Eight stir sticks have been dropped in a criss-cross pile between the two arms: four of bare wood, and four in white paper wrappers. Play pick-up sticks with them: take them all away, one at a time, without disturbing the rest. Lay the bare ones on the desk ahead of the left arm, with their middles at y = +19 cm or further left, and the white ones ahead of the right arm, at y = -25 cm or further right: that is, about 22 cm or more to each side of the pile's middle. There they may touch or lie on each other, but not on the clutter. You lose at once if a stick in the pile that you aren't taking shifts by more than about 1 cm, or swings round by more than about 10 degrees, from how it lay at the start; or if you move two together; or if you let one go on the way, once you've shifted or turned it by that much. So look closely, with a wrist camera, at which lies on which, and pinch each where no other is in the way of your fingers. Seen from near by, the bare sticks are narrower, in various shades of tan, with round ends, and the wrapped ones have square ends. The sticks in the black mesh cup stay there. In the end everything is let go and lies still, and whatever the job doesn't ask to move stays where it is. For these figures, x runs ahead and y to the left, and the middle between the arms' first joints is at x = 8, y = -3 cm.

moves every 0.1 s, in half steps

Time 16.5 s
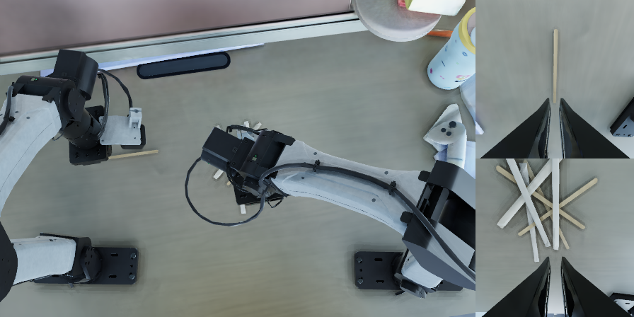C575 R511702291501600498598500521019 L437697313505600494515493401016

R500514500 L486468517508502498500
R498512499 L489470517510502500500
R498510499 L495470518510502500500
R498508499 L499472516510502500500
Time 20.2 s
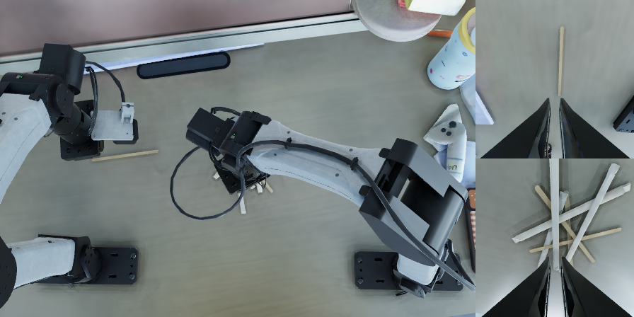C575 R503706298502600497586500551019 L435693315506600498514497401016

R500514500
R501514498
R501510498
R501508498
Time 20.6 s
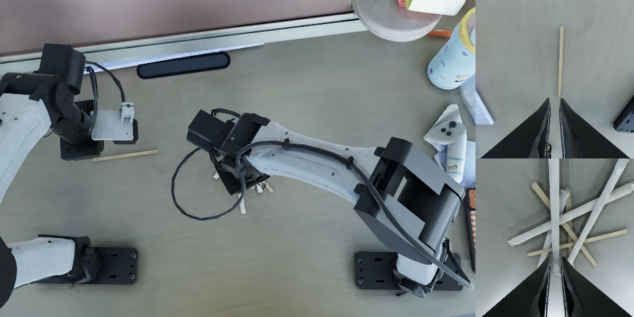C575 R503709298502600497586500551019 L435693315506600498514497401016

R500504500
hold
hold
hold
R500502500500498500495
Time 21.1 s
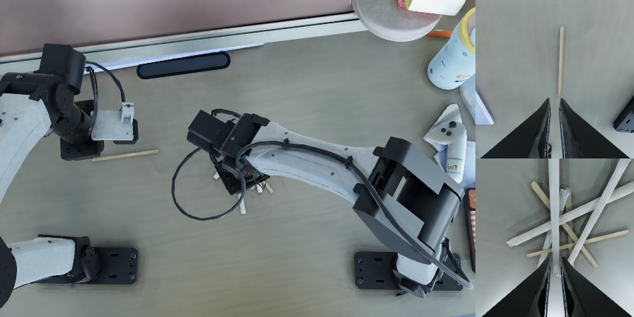C575 R504709298502600496586500551017 L435693315506600498514497401016

R500502500500498500495
R500500500500500500493
R501500498500500500494
R497490501501500503495
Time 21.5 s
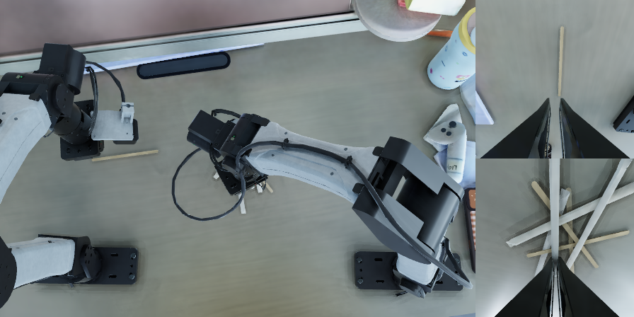C575 R504709298502600496586500551008 L435693315506600498514497401016

R494482501503500507495
R491466506507500512495
R487450508510500514495
R486440510510500517506
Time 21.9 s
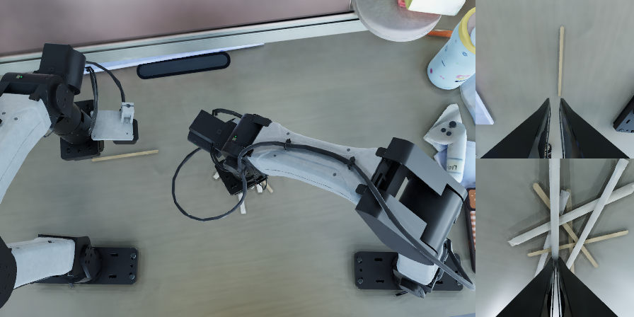C575 R503708298500600497586501551007 L435693315506600498514497401016

R484436509512500518500
R487448508510500514500
R491462506508500510500
R492470504506500509500
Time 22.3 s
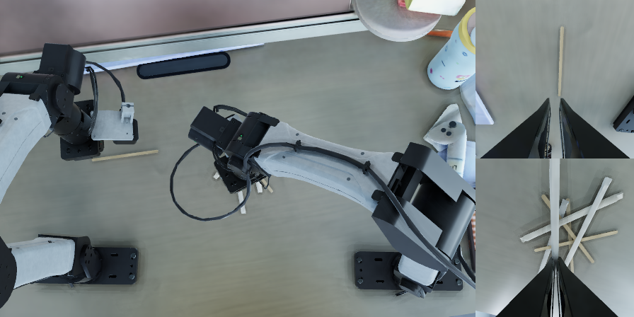C575 R502704299496600500586503551007 L435693315506600498514497401016

R492472504506500509500
R493472503506500509500
R495472504504500508500
R495476504505500506500
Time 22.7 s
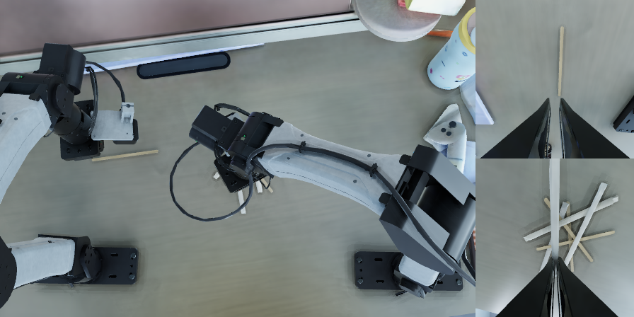C575 R502702299494600501586505551007 L435693315506600498514497401016

R496486502
R499494502
hold
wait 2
R514498500500510500500
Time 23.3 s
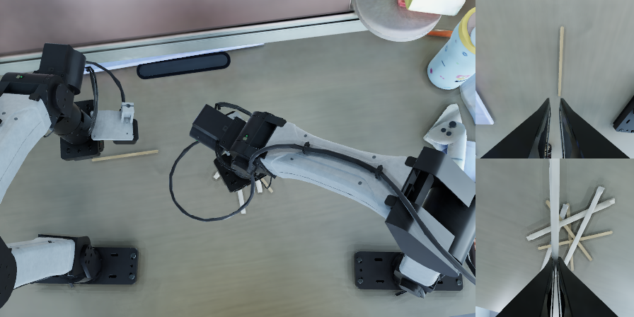C575 R501700299493600502586505551007 L435693315506600498514497401016

R529498500498520499500
R558500503498528496500
R578504507498536496500
R582504508498536496500
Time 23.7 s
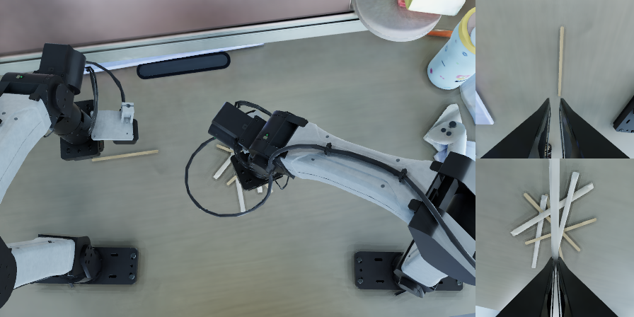C575 R511700299494600501591505541007 L435693315506600498514497401016

R581504509498536496500
R584504509498536496500
R585506507499536494500
R588506507499536494500
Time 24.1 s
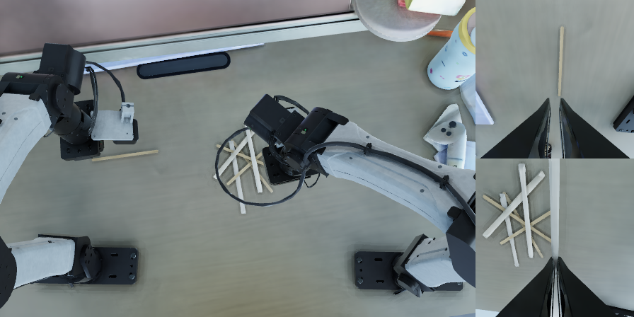C575 R524699300494600501597505524007 L435693315506600498514497401016

R588506507499534494500
R589508508499534494500
R590508506497534493500
R591508504496534492500
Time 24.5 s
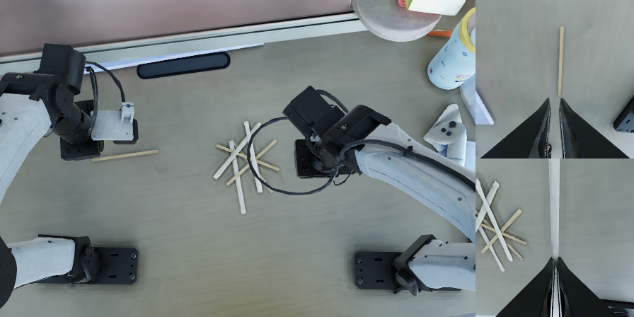C575 R538699302494600502600505507007 L435693315506600498514497401016

R591508502496532492500
R589518501495532494500
R590528499493532493500
R587536497493530493500
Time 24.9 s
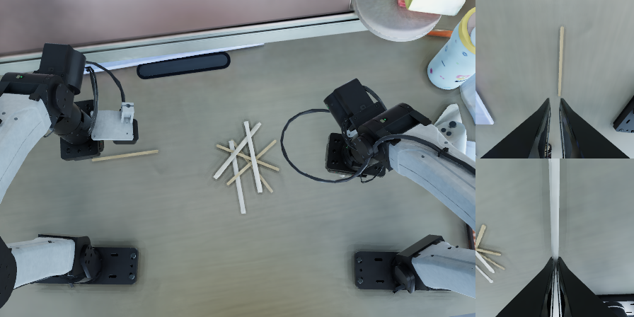C575 R553701303496600501599504486007 L435693315506600498514497401016

R569550499495530494500
R557562498493534495500
R538552494492528494500
R525542488490520493500
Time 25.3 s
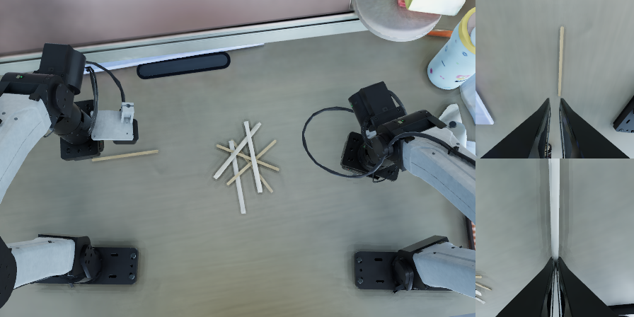C575 R561708304496600502596504472007 L435693315506600498514497401016

R512528489492512494514
R511522491492510494511
R511518491492508494505
R511516491492506494500
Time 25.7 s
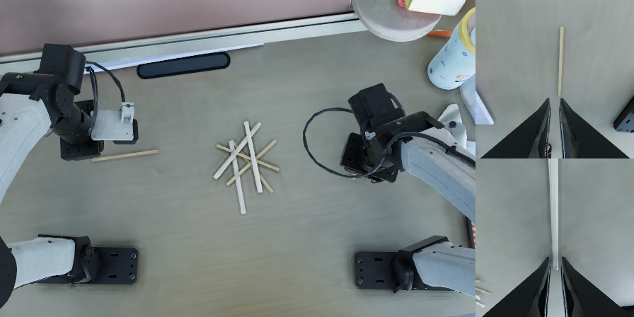C575 R561709304496600502595504470018 L435693315506600498514497401016

R511498491492506494500
R511480491492506494500
R488442497496498495500
R462404513503490499500
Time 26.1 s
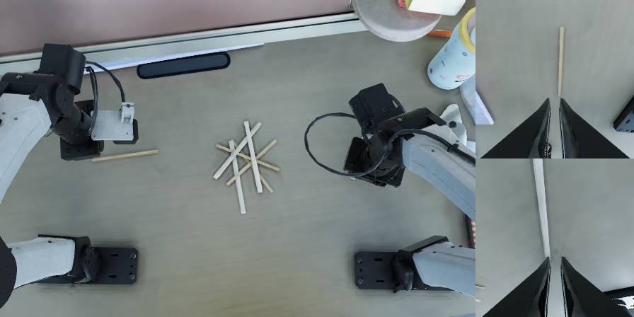C575 R562705300500600494595499470018 L435693315506600498514497401016

R433410524511486502500
R416438520511484502500
R416464506504486501500
R417482501499488497500
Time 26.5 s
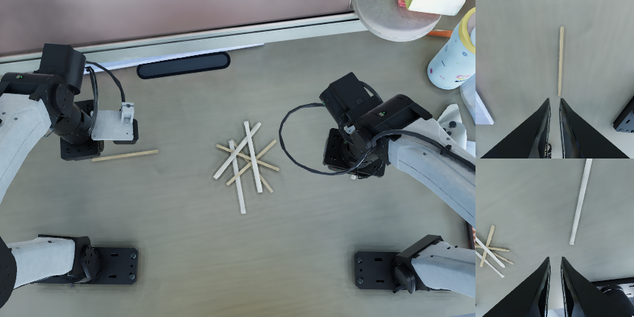C575 R549695302498600498598502482018 L435693315506600498514497401016

R415492500499488497500
R413496499499488497500
R413496499499488497500
R410496501501488498500
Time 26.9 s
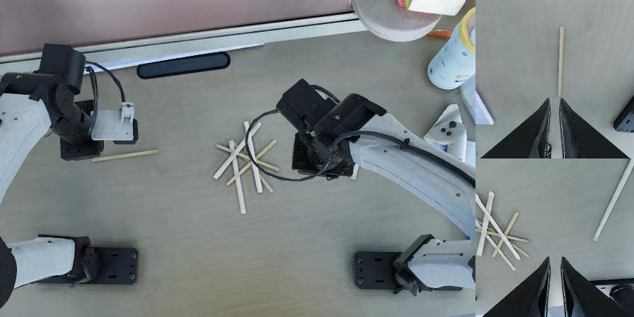C575 R537695301498600497600502490018 L435693315506600498514497401016

R411498499499488497500
R411500499499486497500
R411504499499486497500
R413506496499486497500
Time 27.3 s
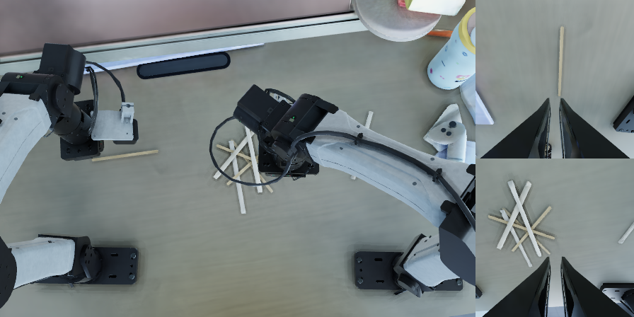C575 R520695301498600497600502501018 L435693315506600498514497401016

R421516495499482497500
R433524495499482497500
R452524496498484496500
R468528500498482499500
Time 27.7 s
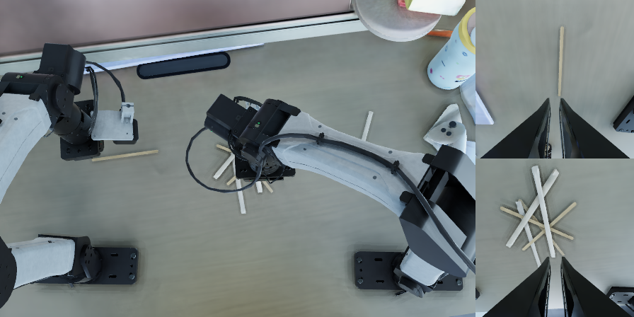C575 R512698299500600495600500508018 L435693315506600498514497401016

R480528501500480500500
R488530497500478500500
R496530492498482496500
R503534488495486494500
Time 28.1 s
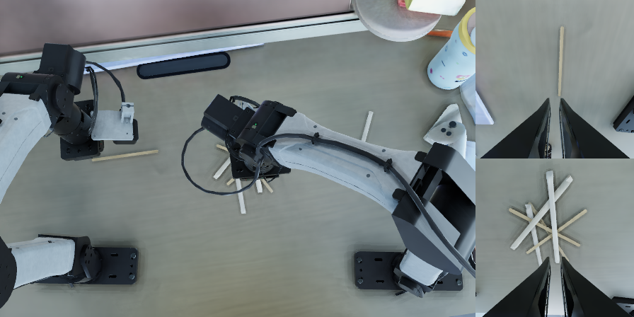C575 R509700301498600498599503515018 L435693315506600498514497401016

R505536486495488494500
R505538486495488494500
R505538486495490494500
R505534486496492495500
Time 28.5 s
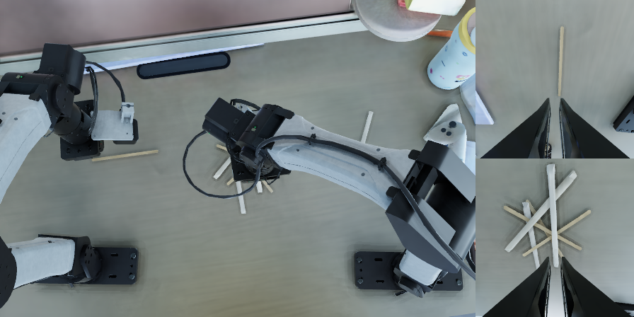C575 R509703300498600497598502518018 L435693315506600498514497401016

R505532486496494495500
R503526488495494494500
R501520488495494494500
R501518488496494495500
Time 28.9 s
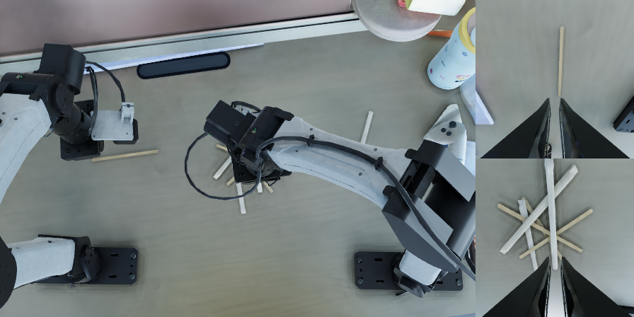C575 R510705300498600497598502518018 L435693315506600498514497401016

R500516490496494495500
R501516488496494495500
R501516488496494495500
R500514490497496498500
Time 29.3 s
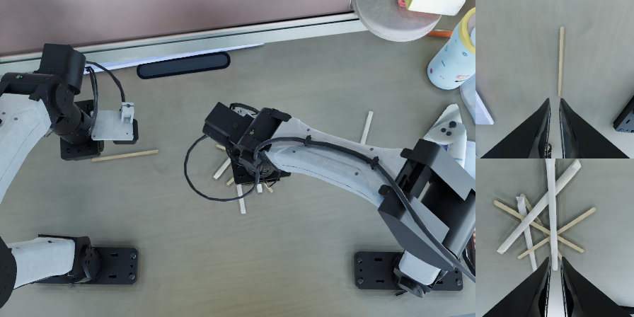C575 R510706299500600496598501520018 L435693315506600498514497401016

R500508493
R501506496
R501504498
hold
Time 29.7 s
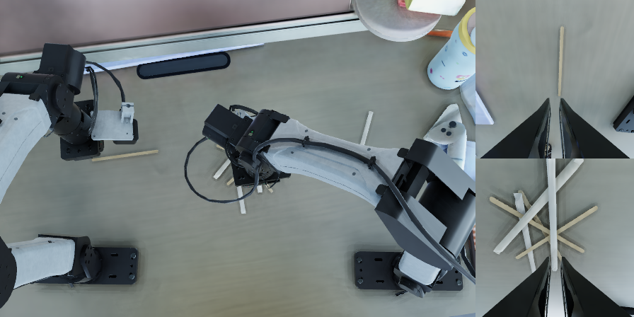C575 R510707299500600496598500520018 L435693315506600498514497401016

hold
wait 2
R497504498
R495508497500498500500
R498512496
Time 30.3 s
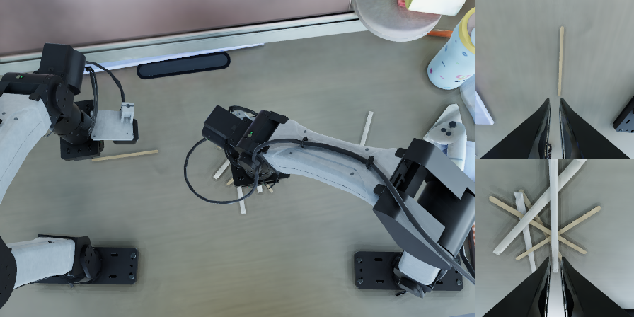C575 R509708299500600496598501521018 L435693315506600498514497401016

R499514497
R499510497
R499508497
R498504499
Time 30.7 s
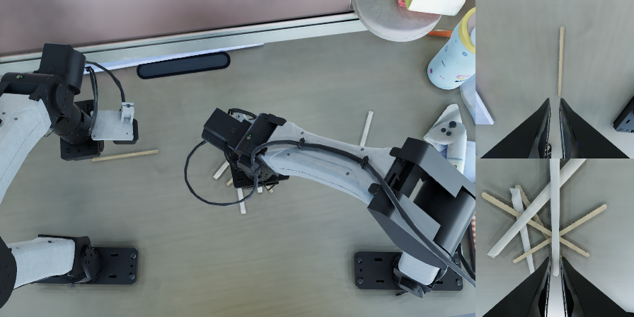C575 R509709298500600496598501521018 L435693315506600498514497401016

hold
hold
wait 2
R500500500500500500495
R500500500500500500495
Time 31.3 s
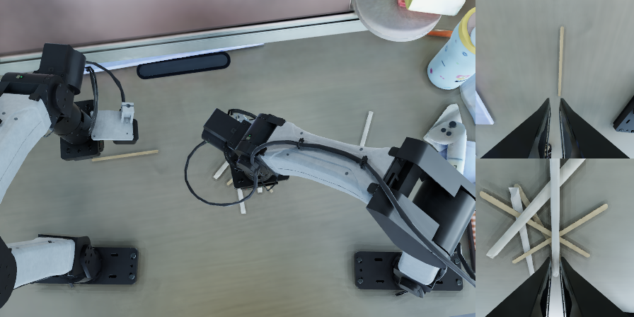C575 R509710298501600496598500521015 L435693315506600498514497401016

R500500500500500500494
R500500500500500500495
R496490502503500502495
R495482504504500505495
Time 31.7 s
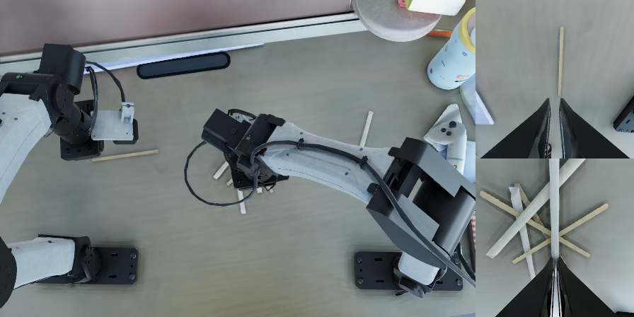C575 R509710298501600496598500522007 L435693315506600498514497401016

R491466506508500510495
R486450510511500515495
R485442511512502518495
R485440511512502518506
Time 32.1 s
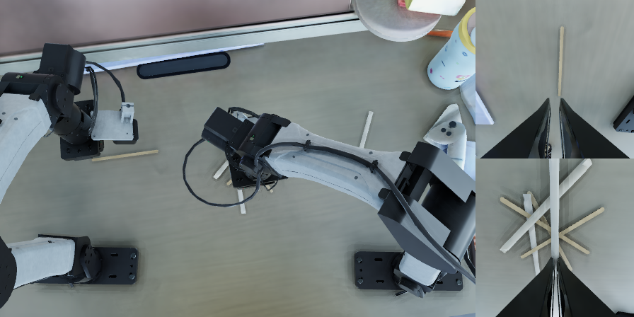C575 R508706299496600499598504522007 L435693315506600498514497401016

R492454509510502514500
R494468505508502510500
R497474505504502508500
R498478503504502505500
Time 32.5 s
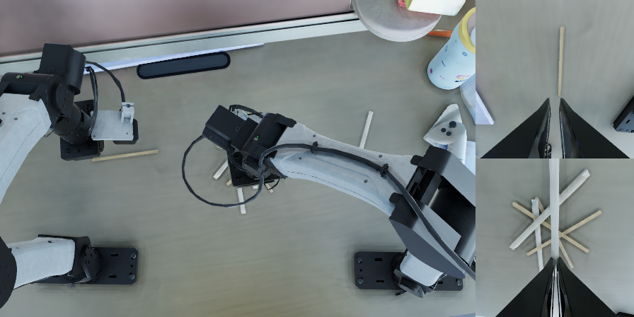C575 R507704300493600500597506522007 L435693315506600498514497401016

R498478503504502505500
R498478503504502505500
R499480502504502505500
R499486502
R502494501
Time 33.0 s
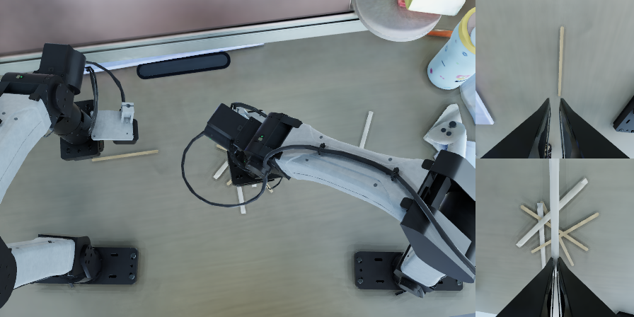C575 R506701300490600502597509522007 L435693315506600498514497401016

hold
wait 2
R519502501498508499500
R535500502498514496500
R561500503498520496500
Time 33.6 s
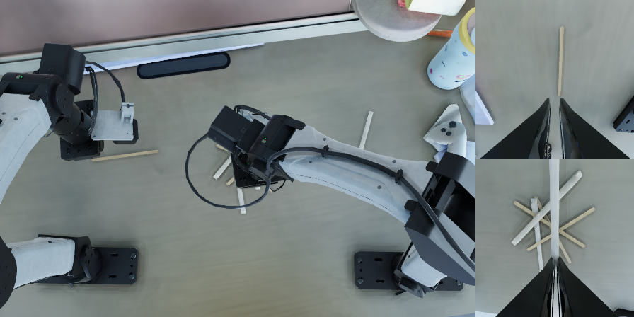C575 R509701299492600501598508519007 L435693315506600498514497401016

R576498509499524497500
R583498513499524497500
R583498513499524497500
R585500510498522496500
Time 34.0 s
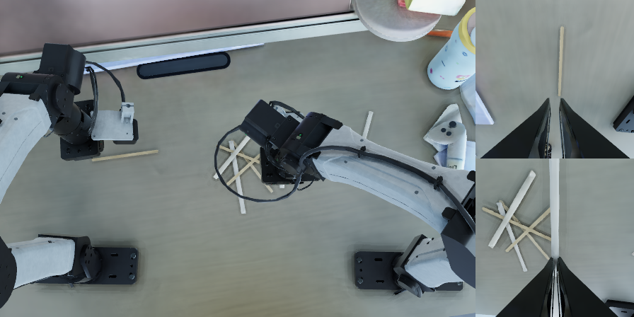C575 R523700299493600501600507507007 L435693315506600498514497401016

R589502508498522496500
R588502509498522496500
R589502508498520496500
R589502508497520498500
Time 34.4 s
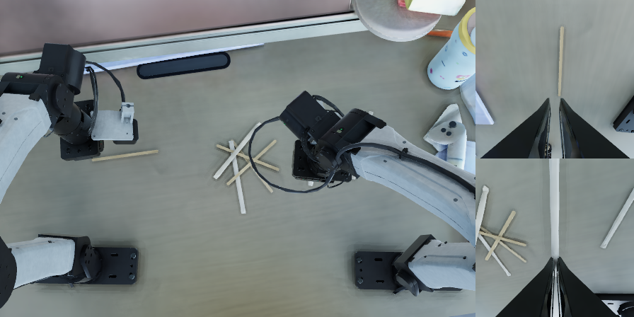C575 R538700301495600501599505492007 L435693315506600498514497401016

R590504506497516498500
R589504505495516497500
R585504503495514497500
R583514503495512497500
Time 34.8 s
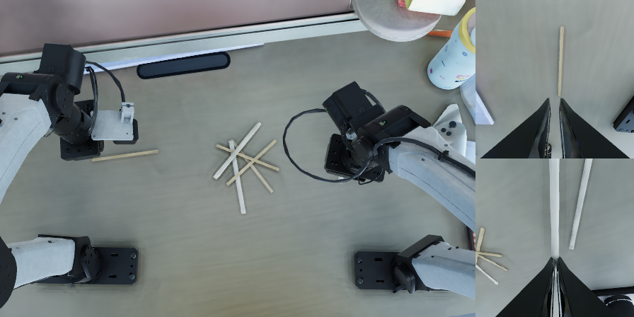C575 R554700302496600500597504478007 L435693315506600498514497401016

R583524503496512499500
R582530500494512498500
R568542503496514499500
R554554506496516499500
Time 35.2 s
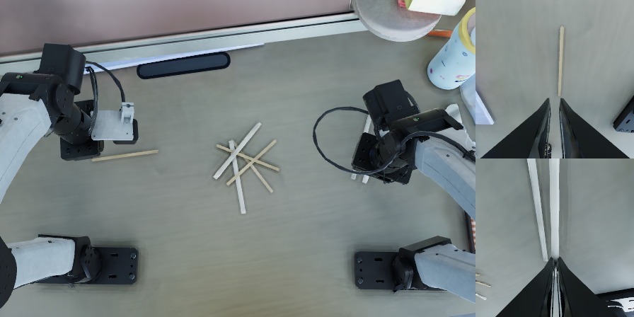C575 R567705302497600499594502466007 L435693315506600498514497401016

R532548500496512499500
R516538494491506499500
R506522495493502500514
R506516499496502499512
